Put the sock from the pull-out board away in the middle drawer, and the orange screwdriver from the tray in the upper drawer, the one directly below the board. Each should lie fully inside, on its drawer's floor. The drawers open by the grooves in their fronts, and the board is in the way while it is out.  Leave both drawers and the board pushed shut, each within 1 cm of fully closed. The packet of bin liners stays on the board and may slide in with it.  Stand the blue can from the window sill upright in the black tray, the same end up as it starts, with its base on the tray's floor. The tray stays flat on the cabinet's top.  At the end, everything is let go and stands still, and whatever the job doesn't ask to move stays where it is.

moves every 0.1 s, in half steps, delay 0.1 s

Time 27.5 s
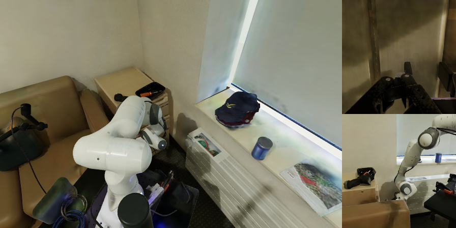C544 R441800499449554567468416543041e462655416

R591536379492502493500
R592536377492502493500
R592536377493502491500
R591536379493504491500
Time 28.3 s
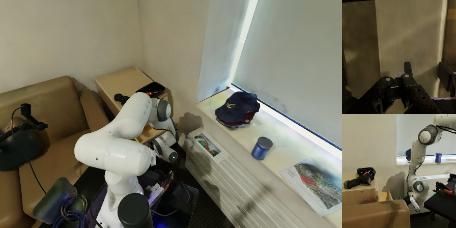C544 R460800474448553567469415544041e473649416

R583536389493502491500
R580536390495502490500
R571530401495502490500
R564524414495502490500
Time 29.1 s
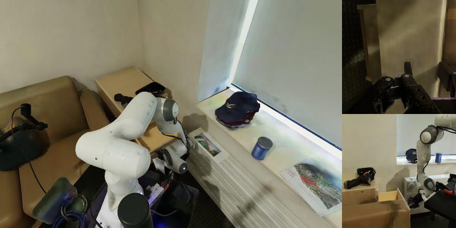C544 R474800454449556565468417546041e481646414

R521484469e537476489
R511484483e534480490
R501484498
R494484509507500498500
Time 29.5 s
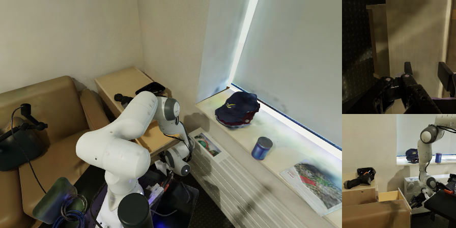C544 R478800448451559564467419548041e483645413

R490484513507500498500
R490484513507498498500
R493486512
R497490507
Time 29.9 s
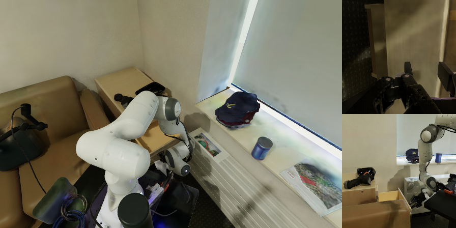C544 R477799449450558565466418546041e484644413

R501494503
hold
hold
R499504497
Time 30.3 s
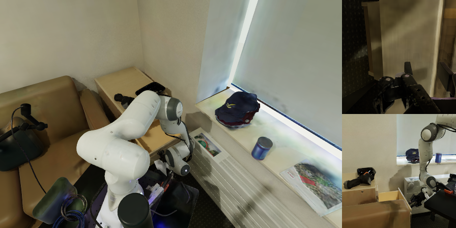C544 R478798450451557566466418546041e486642412

R498504499
R498504499
R498504499
R498504499
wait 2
R502486501
R506468502
R513426505
R520386508
R519348516496502500534
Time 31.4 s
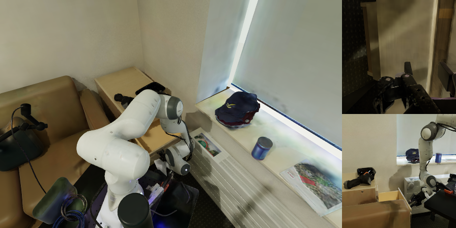C544 R478794450451557566466418545041e486639413

R513322520493504502534
R491314529476514508531
R470314533458524514522
R443320542446530517513
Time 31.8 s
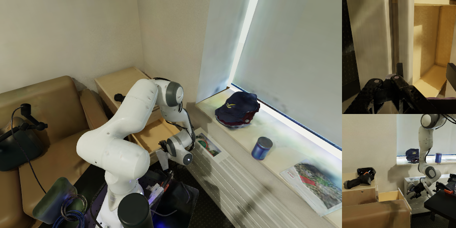C544 R481774455452559565468420550065e484619413

R423322549441532520500
R416332549443534520500
R421342546444534521500e392348447
R434358543448534518500e411376443
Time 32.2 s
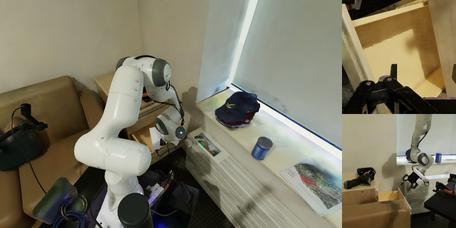C544 R470748465455574550485438577074e469591409

R443374540450534517500
R449388538455534517500
R449396538457532517500
R446408539457532517500
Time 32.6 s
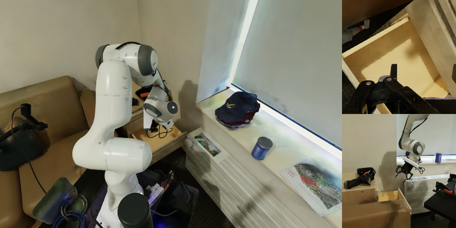C544 R462731472456582538499458591074e459577402

R443414542457532515500
R436420552461532511500
R430422563464532505500
R423426575467532496500
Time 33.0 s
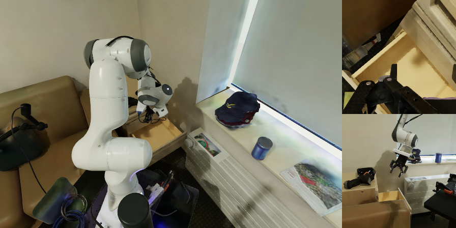C544 R454720478456585528511475596074e454571397

R418430582468532488500
R413436590471532482500
R409444595475532477500
R405454604475532475500
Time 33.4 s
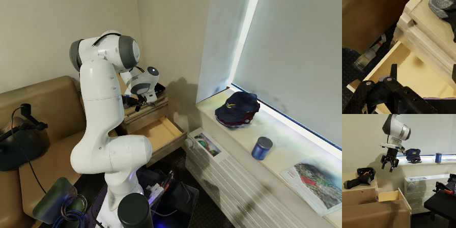C544 R440707491467592519524488596074e443570395

R403464610474532473500
R400476617471532469500
R402484623469530469500
R409490621470530467500
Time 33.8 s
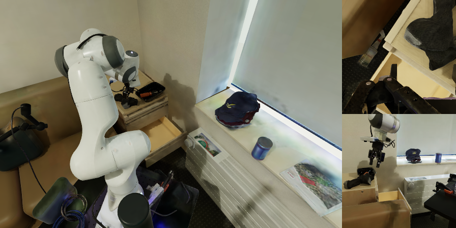C544 R426699504480597514534493594074e432573396

R416494620472528467500
R435502599477522472500
R451508580482518476500
R474516550486512481500
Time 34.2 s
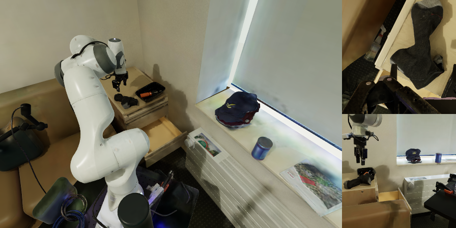C544 R412694520494600505545498590074e423587403

R487518527488508487500
R496516511490506492500
R499512504491504494500
R499508497493504497500
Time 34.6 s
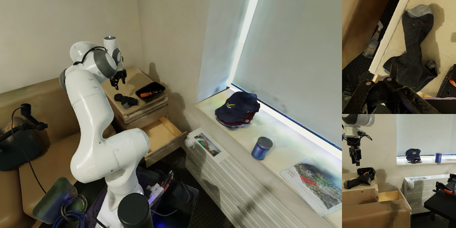C544 R411696524499600503546498589074e421595407

R498508495493504497500
R496506494492504499500
R494504498
R496502500
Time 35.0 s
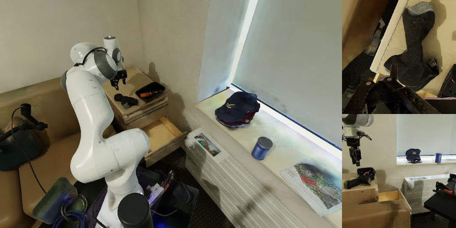C544 R411696524500600500548500588074e421597408

hold
hold
hold
hold
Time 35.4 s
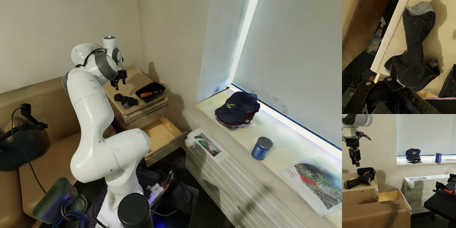C544 R411697524501600499548500588074e421599409

R497498497
R497500497
R497500497
R497500497
R497500497
R497516497502498501500
R499534497502496501500
R498574499502492501500
R499608504502488501500
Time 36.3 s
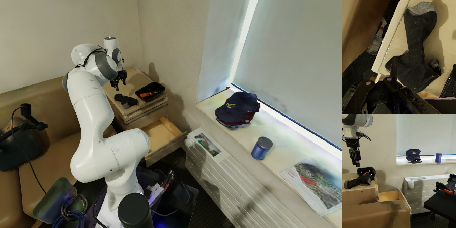C544 R411698524500600499548501588074e421600409

R497622507502486501500
R498622510504488500500
R497606514506490502500
R495590517506492502500
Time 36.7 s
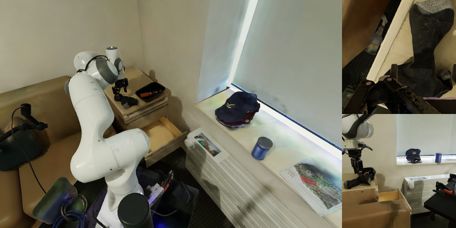C544 R411715522501600497545502589074e420607411

R495572519506492502500
R494562521506494502500
R492540520505494504500
R492524520505494504500
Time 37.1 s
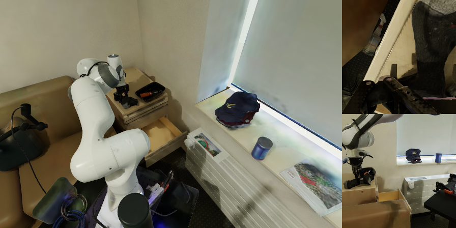C544 R412727522502600497544502590074e419614413

R492510520507494505460
R493504519507494505460
R493504517505494504460
R493504512505496504460
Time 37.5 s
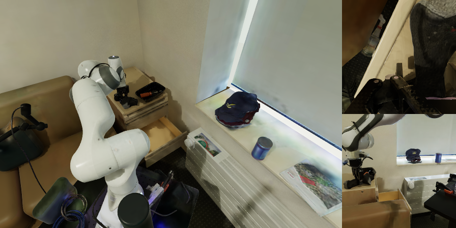C544 R411727523501600498544501590052e420615413

R496506511503496503460
R497506507504498501460
R499504504502498501467
R500502500500500500472
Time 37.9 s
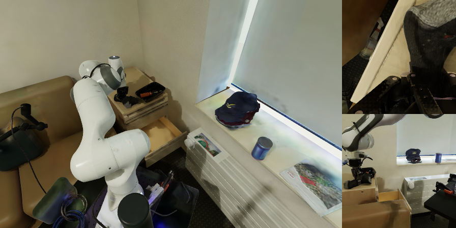C544 R411728524500600500542500591028e420616414

R498500499500500500473
R500500500500500500473
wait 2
R501480496
R502462494
R511418487
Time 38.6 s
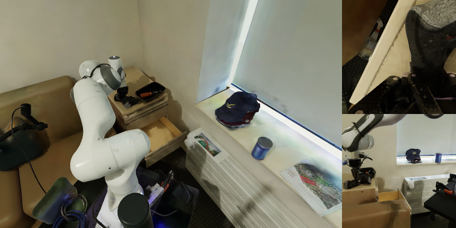C544 R410728525500600500542500591027e420614414

R521378478
R561376443499488502490
R596392403500476504490
R628428368502466505490
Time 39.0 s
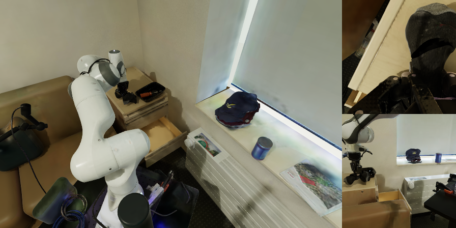C544 R414716527499600504539497592027e421607412

R642458347503464508490
R645476334503462508490
R640482331505460510490
R634482334506458511490
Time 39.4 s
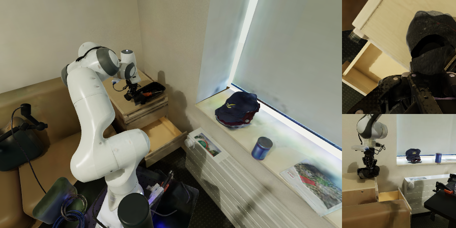C544 R439711512496600507518493598027e427587405

R630482340507458514490
R612514353509456516490e597412455
R598544367510454517490e600444475
R563590400510460513490
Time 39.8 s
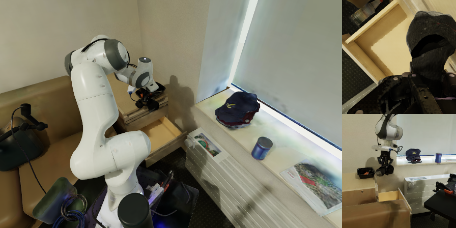C544 R458713496490599510500490600026e436578402

R535624428507466509490
R505650459507470505490
R491670479505474504490
R490682494506476502490
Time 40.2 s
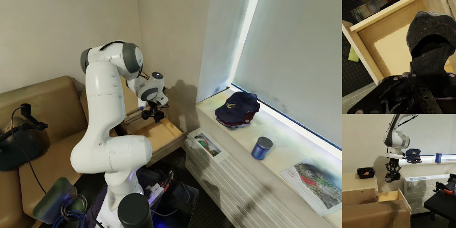C544 R464733486481597512482485597026e448585407

R493686506506478502490
R500686511506478502490
R502686516507478503490
R502684518507478503490
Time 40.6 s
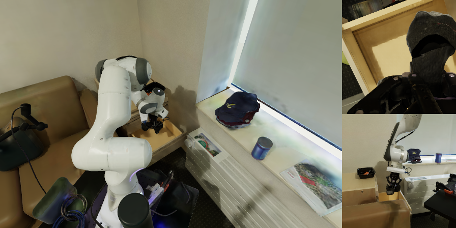C544 R463757485478597511472483594026e453601416

R502686518509478504490
R501672520507482503490
R501658520508484501490
R500634522506488500490
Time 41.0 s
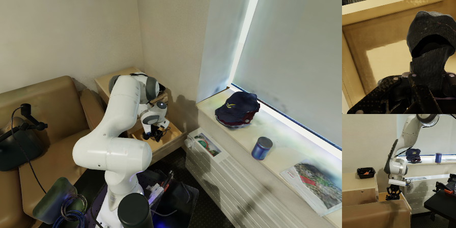C544 R462785485474596511463479591026e459626420

R497616525505492498490
R495606524503494497490
R491600522501494496490
R491590518
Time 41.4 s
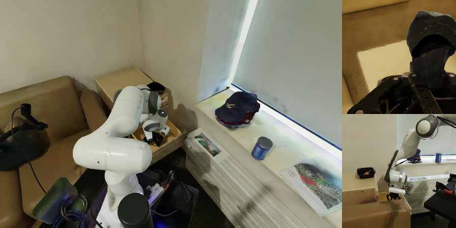C544 R462799488473595513462477589026e460642420

R489582513
R491558507
R494538504497496497490
R497520501495496496540
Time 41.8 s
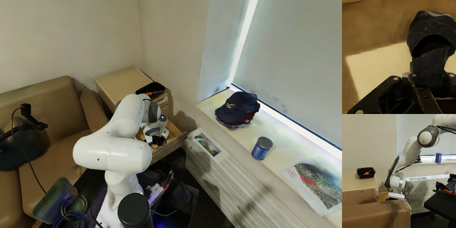C544 R461810490473595515462475589026e459654417

R499510497494496498540
R498506495493496497540
R497506490493494497536
R498506488493496495527
